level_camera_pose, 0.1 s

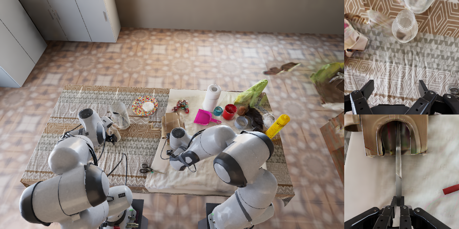R 35 1201 447, 0 100 1, 100 0 4, 11. L -397 1082 479, 0 100 0, 100 0 8, 88. Camera 1229, 1 84 54, 100 -1 0
R509800362500600501600500504011 L401770370500600500600500508088

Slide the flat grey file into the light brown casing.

R508802373500600500600500506000
